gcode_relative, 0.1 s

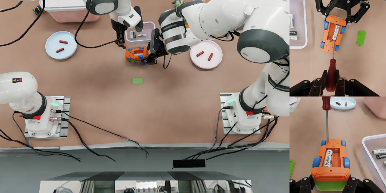R 286 -9 54, 9 73 -68, 99 -12 0, 61. L 292 105 186, -11 12 -99, -99 -13 10, 23. Camera -242 -14 1030, 28 0 -96, -2 -100 -1

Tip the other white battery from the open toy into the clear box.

T1 G91 G1 X0.0 Y0.0 Z0.0 A0.0 B0.0 C0.0 S21.2
T2 G91 G1 X-0.1 Y-1.1 Z-2.0 A0.0 B0.0 C-0.3 S0.3
